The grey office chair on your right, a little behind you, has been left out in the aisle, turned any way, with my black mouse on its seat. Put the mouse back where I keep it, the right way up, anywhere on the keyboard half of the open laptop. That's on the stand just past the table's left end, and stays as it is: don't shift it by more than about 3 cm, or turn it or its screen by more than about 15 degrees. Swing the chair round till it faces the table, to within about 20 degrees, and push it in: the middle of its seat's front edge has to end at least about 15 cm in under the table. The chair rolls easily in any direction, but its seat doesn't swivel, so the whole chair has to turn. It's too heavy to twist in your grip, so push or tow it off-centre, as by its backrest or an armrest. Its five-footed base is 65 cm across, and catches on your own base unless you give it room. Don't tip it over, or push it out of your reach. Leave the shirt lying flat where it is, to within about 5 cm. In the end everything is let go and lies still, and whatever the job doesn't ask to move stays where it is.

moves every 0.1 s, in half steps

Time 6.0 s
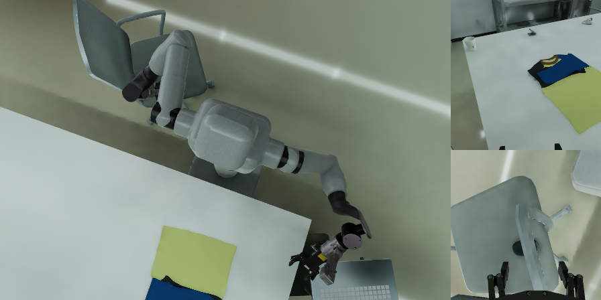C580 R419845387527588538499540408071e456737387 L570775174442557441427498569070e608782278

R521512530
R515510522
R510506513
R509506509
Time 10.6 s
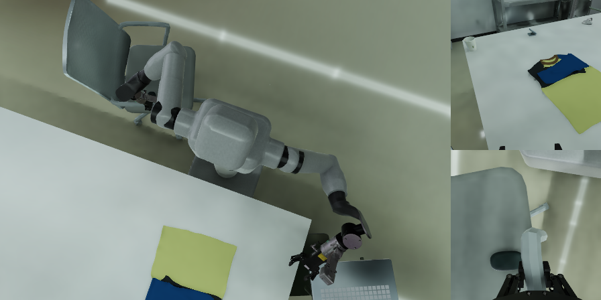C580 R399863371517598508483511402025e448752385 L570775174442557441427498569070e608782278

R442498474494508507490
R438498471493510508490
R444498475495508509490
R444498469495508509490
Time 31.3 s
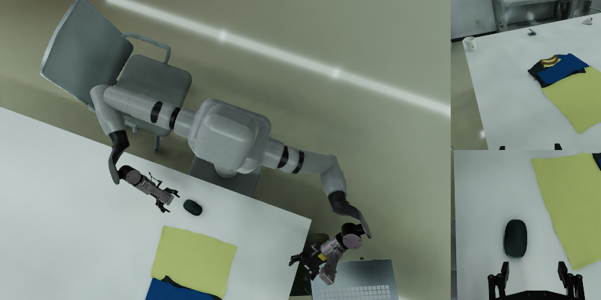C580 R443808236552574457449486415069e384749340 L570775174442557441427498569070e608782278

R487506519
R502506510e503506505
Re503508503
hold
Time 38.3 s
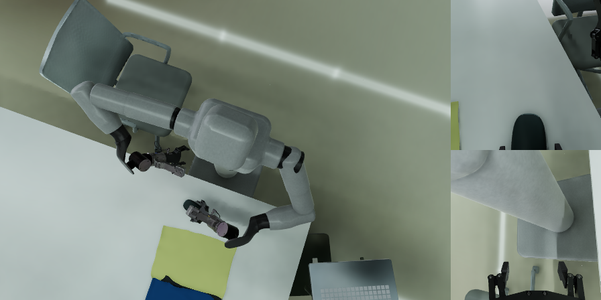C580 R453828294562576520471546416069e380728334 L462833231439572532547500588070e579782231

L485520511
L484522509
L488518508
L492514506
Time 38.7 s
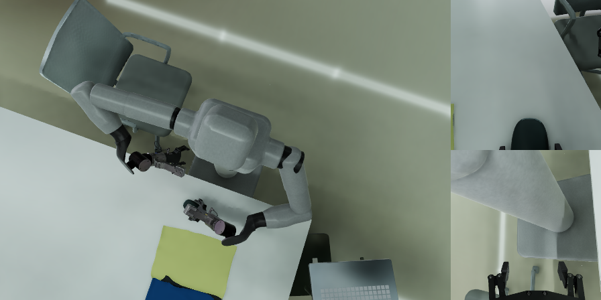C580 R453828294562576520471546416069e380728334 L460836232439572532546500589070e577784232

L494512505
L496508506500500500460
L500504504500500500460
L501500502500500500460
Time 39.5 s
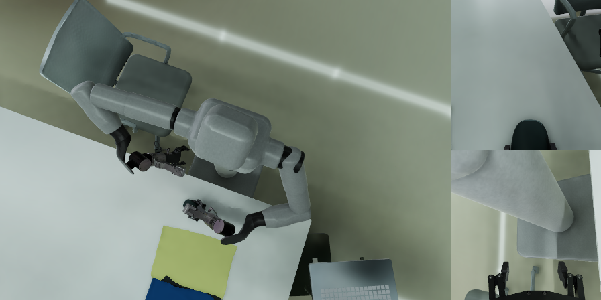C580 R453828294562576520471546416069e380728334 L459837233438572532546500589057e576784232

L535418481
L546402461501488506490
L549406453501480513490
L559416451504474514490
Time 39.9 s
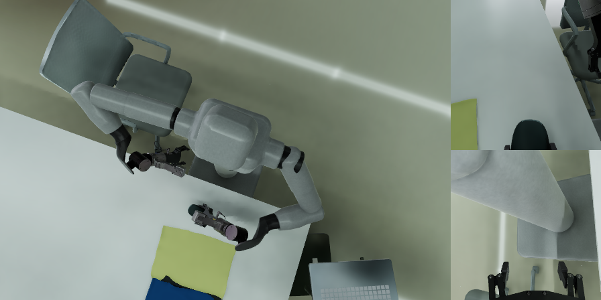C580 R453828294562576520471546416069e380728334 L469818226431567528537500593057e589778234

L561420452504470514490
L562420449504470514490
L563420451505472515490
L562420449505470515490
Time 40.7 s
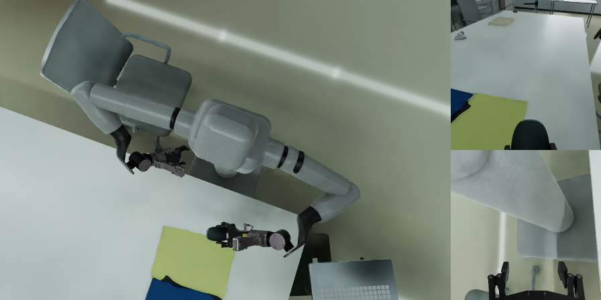C580 R453828294562576520471546416069e380728334 L494783206412547499495494600057e616761251

L565424450506470513490e550422547
L540462473502484504490
L513494494
hold
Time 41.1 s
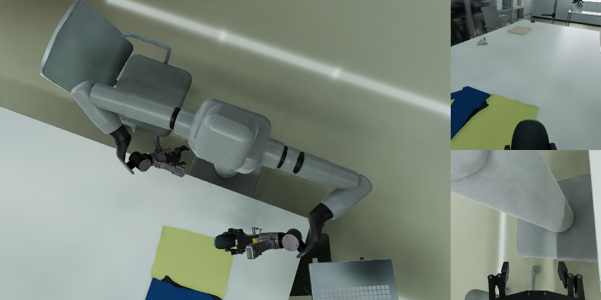C580 R453828294562576520471546416069e380728334 L500776201411545491486492599057e622753256

hold
hold
L509500482497496499490e499504503
L540506435495486494490e499510507
L589516377492472488490e497520512
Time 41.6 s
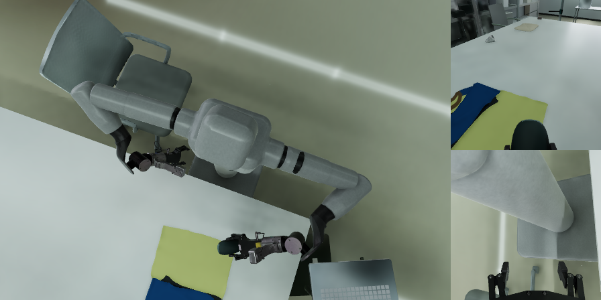C580 R453828294562576520471546416069e380728334 L507778192414548483479496598057e621755257

L645520332490456483490e497528521
L702526316493442479490e496534530
L753532328500432480490e494536536
L794542364508426483490e493534538
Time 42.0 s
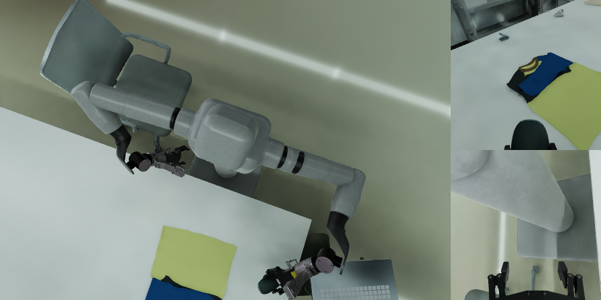C580 R453828294562576520471546416069e380728334 L552784157437559449441507580057e620761263

L812550413516424488490e492532541
L804556465521428493490e493528538
L764556508522436499490e494522536
L699550531517450503490e494516529
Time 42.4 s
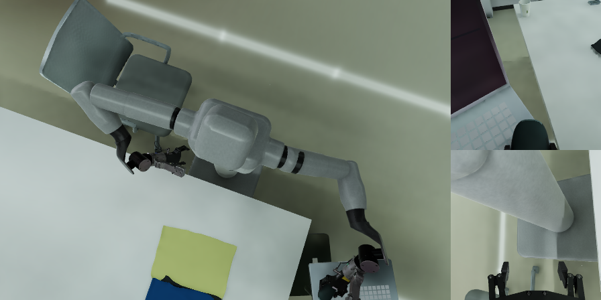C580 R453828294562576520471546416069e380728334 L609795151470570435410502544057e619766270

L618532527510470502490e496510520
L546514514505488502490e499504507
L508502503
hold
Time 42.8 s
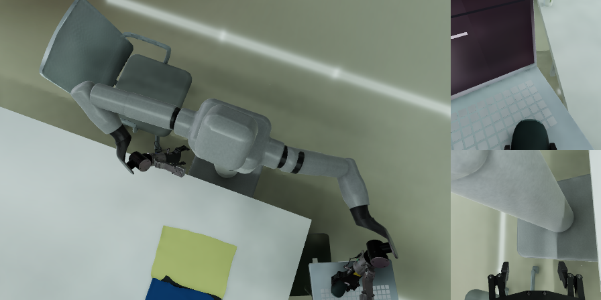C580 R453828294562576520471546416069e380728334 L619798154475572435407500536057e619767272

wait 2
L500504500
L500506500
L500510500
L500510500
L500510500
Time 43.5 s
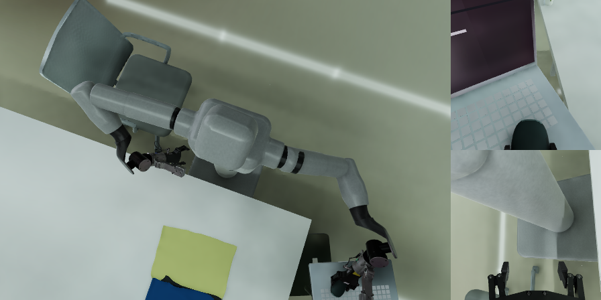C580 R453828294562576520471546416069e380728334 L619799154475572435407500536057e619767272

L500510500
L501510502
L501510502
L500510500
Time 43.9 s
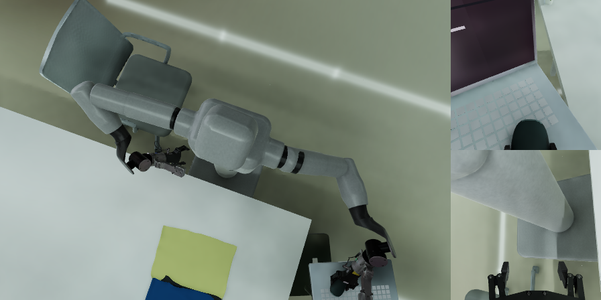C580 R453828294562576520471546416069e380728334 L620801154475572435407500536057e618768272

L500512500
L500510500
L500510500
L500510500
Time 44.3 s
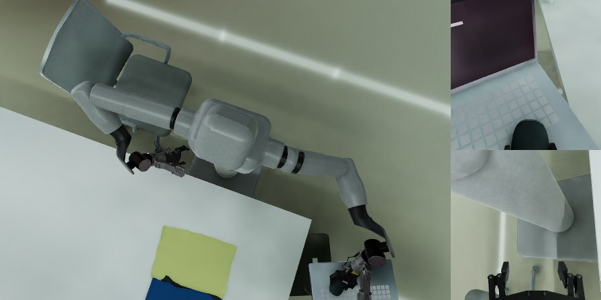C580 R453828294562576520471546416069e380728334 L620803154475572435407500536057e618768272

L500510500
L500510500
L500510500
L500510500
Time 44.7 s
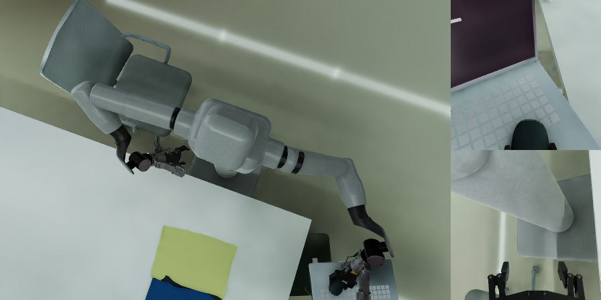C580 R453828294562576520471546416069e380728334 L620804154475572435407500536057e618769272

L501512502
L500500500
hold
hold
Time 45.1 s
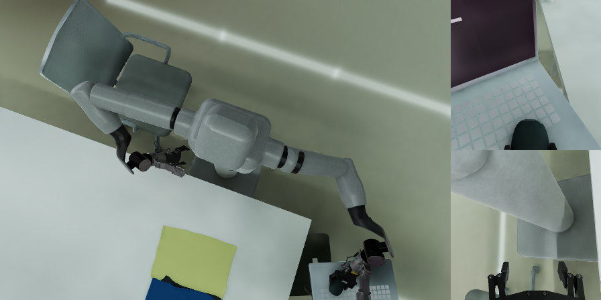C580 R453828294562576520471546416069e380728334 L620804154475572435407500536057e618769272

hold
L500502500498500501514
L500502500498500501514
L500502500500500500512
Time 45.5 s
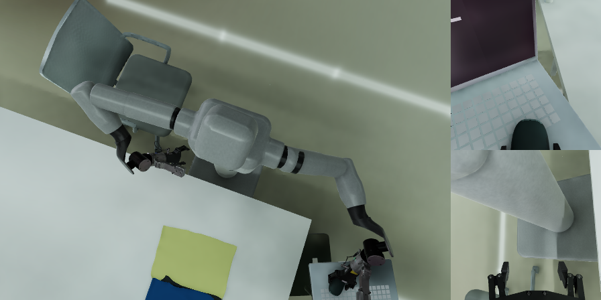C580 R453828294562576520471546416069e380728334 L620804154475572435407500536068e618769272

hold
hold
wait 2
L511466528
L521432554
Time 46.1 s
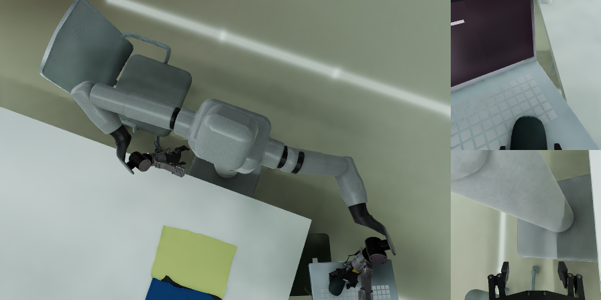C580 R453828294562576520471546416069e380728334 L621800157474572435407499536069e618768275

L529416564
L528420566
L528420566
L528420566
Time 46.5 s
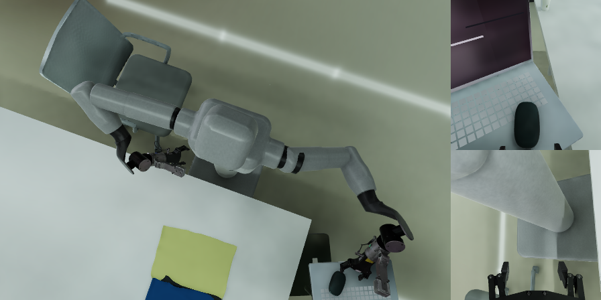C580 R453828294562576520471546416069e380728334 L626783171474572435407499536069e621763283

L518452538e512466532
L507486510e508478516
L502502504
hold
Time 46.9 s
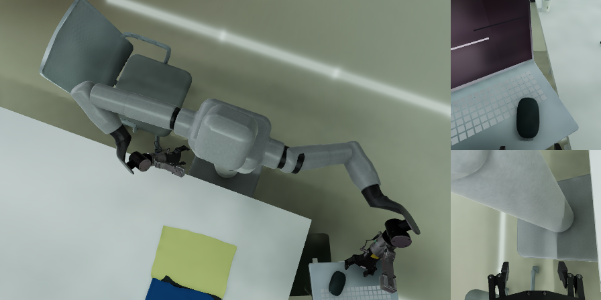C580 R453828294562576520471546416070e380728334 L628779174475572435407500536069e622760287

hold
hold
R495512509502502499500e501504502
R481546531505506502500e499502498
R459586568510512508500e498498490
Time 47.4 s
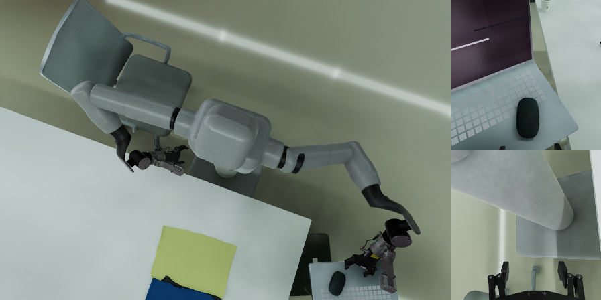C580 R450834298561577519468546418070e379728333 L628779174475572435407500536069e622759287

R438614623519516513500e496494482
R419622683526516519500e495494476
R403608734529510524500e494498472
R394574771531504523500e495504469
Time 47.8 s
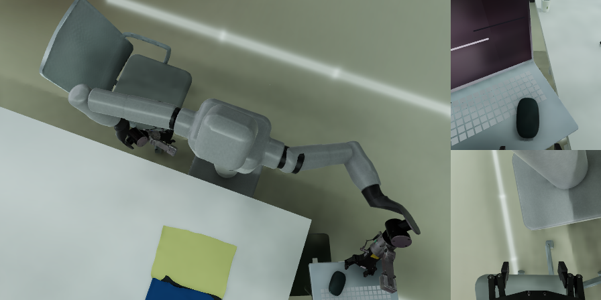C580 R435855327554581523454550427070e379727329 L628779174475572435407500536069e622759287

R391532784531500523500e495510469
R392490772530494521500e496512471
R403458734526490514500e495514476
R422450675520490510500e498512481
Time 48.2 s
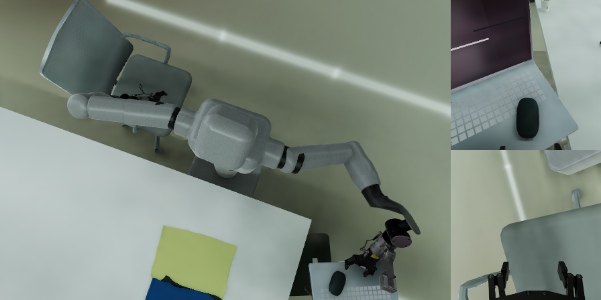C580 R412856382540583539448555435070e378729323 L627779174475572435407500536069e622759287

R452460606513494505500e499508489
R481480544507498501500e500504496
R494496511
hold
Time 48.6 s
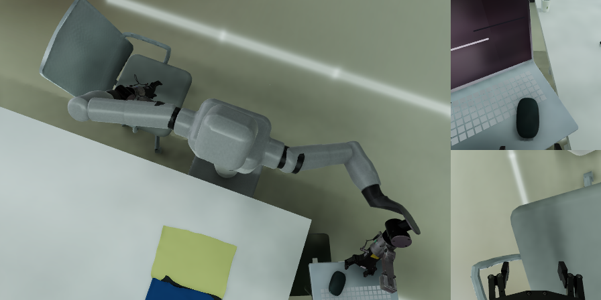C580 R407852391538582543448558437070e378730322 L627779174475572435407500536069e622759287

hold
hold
R492502512499500503500e502502508
R471510542497498512500e504504533
R452514586496498524500e511506566
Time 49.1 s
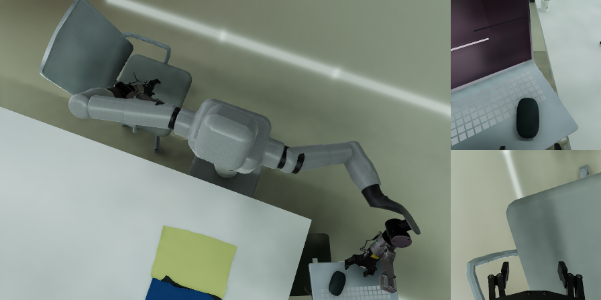C580 R403854397532585542445552435070e379731327 L627779174475572435407500536069e622759287

R445510629495498531500e521512594
R455500660496496535500e534516612
R477488678497492532500e549520621
R513482675498488525500e563524621
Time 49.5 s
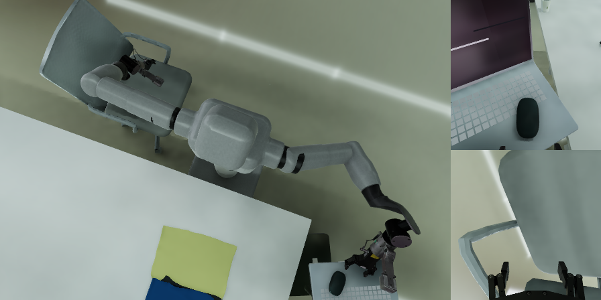C580 R395854428508592539439535429070e386734349 L627779174475572435407500536069e622759287

R543472670500488520500e572524612
R572470645499488512500e577524599
R579476609496486506500e574522578
R572484575496490502500e561518556
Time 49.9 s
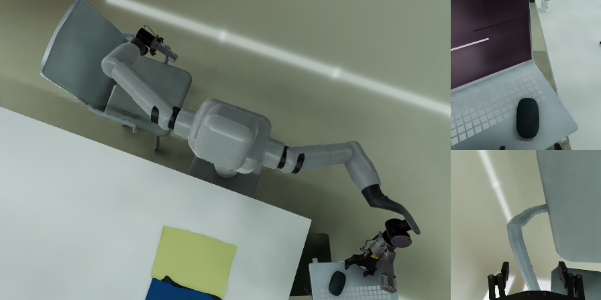C580 R407849454497593537444529422070e400738367 L627779174475572435407500536069e622759287

R549490544497494499500e539512533
R518498516e517506512
R503500503
hold
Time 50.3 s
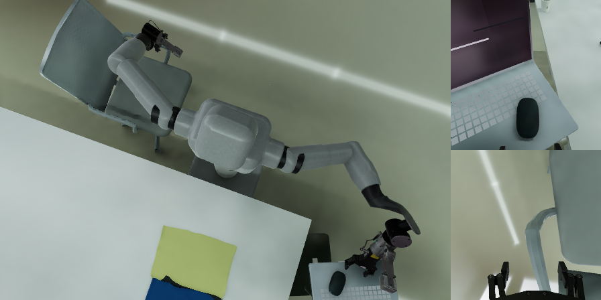C580 R411848458496593536446528421070e404739371 L627779174475572435407500536069e622759287

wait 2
R498528510500504500500
R496558520501506502500
R497556512
R497550508
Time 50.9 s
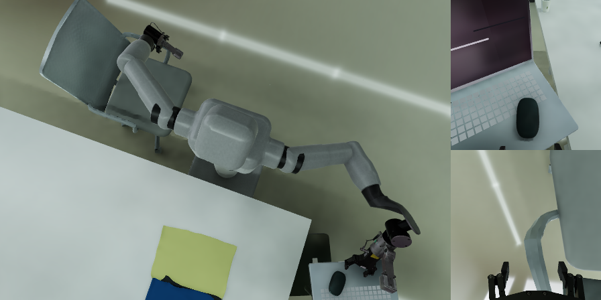C580 R411855461496593536443528422070e410745374 L627779174475572435407500536069e622759287

R496548515
R498540510
R500526504
R499512503500502500460
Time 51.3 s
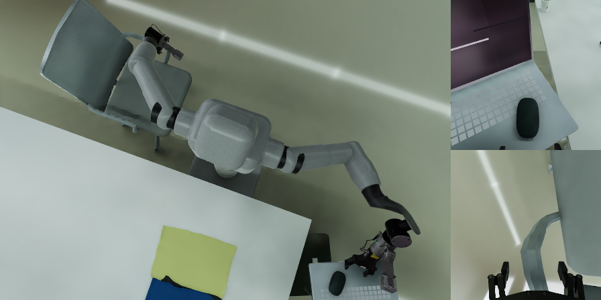C580 R410863463496593536443528422063e417753376 L627779174475572435407500536069e622759287

R503504501502502499460
R500500500502500499460
R500500500500500500462
R498500501500500500472
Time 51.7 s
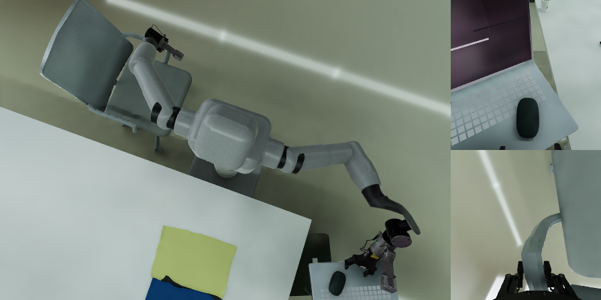C580 R411863463497593537443528423028e418754376 L627779174475572435407500536069e622759287

R498500501500500500472
R498498501500500500473
R502498490497504499490
R503500479497506497490
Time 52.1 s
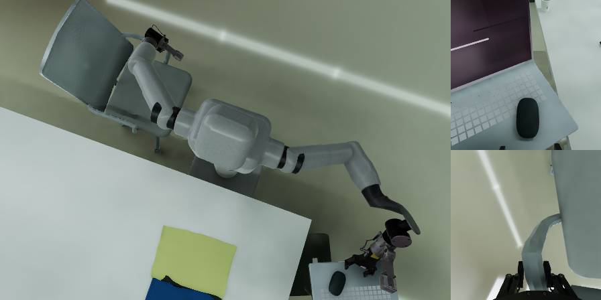C580 R411863462498593536442528423027e416753376 L627779174475572435407500536069e622759287

R506500460494512496490
R506500446491518495490
R507498435487520495490
R507498429487522495490
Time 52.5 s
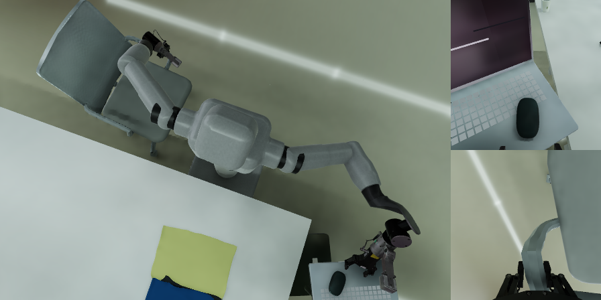C580 R414863451506595529434526430028e409747373 L627779174475572435407500536069e622759287

R504498447491516495490
R508498450491516495490
R516498440489522494490
R520498433486522493490
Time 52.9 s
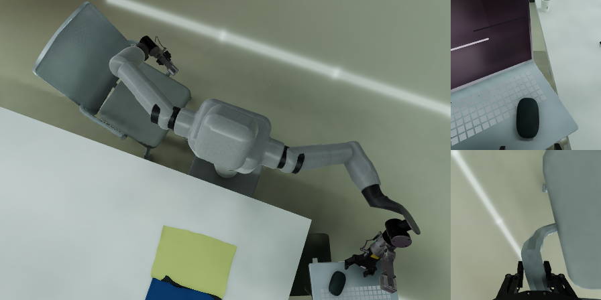C580 R416864438513597520426523437028e403744369 L627779174475572435407500536069e622759287

R521498435487522495490e474494477
R523498434487524495490e474496477
R523498436487522495490
R524498438487522495490
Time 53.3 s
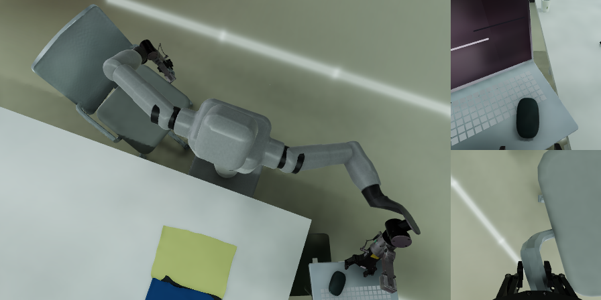C580 R419864425518598508417519448029e399742365 L627779174475572435407500536069e622759287

R527496435485524496490
R525496440486520498490
R525496440486522498490
R526496437485524496490
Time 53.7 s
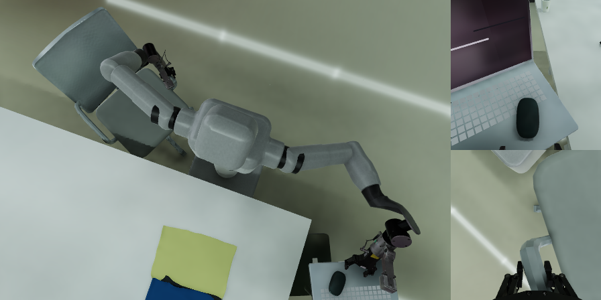C580 R423864411519598494410515460030e397741364 L627779174475572435407500536069e622759287

R525496444488520497490e490504489
R523496445487520500490e490506489
R523496436484522499490
R521496446486518498490
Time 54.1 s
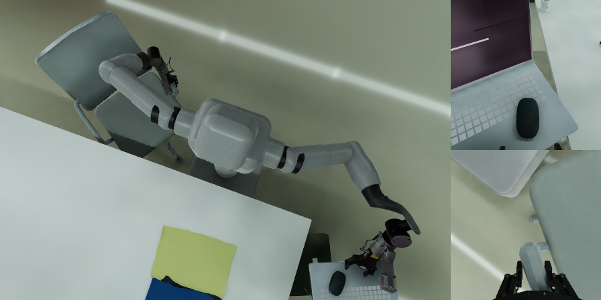C580 R426864400517597483405511470031e396741362 L627779174475572435407500536069e622759287

R520496447486518498490
R518496439485520500490
R515496447487518500490
R511496447487516500490
